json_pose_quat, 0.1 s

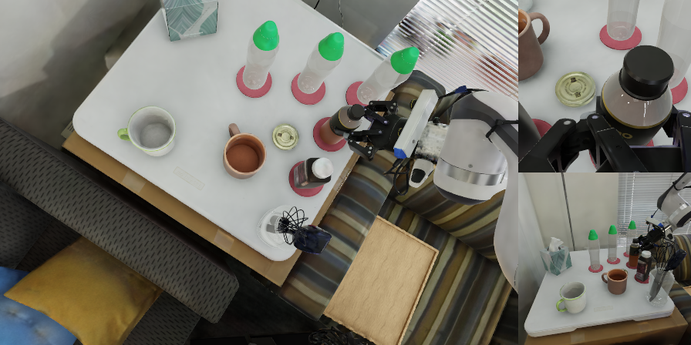R 704 -90 107, 43 71 -56, 86 -52 0, 51. Camera 456 216 852, 17 -15 -97, -2 -99 14
{"arm": {"position": [0.704, -0.090, 0.107], "rotation": [0.231, -0.770, -0.434, -0.406], "gripper": 0.051}}

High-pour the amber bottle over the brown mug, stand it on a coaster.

{"arm": {"position": [0.705, -0.090, 0.107], "rotation": [0.229, -0.774, -0.427, -0.408], "gripper": 0.087}}
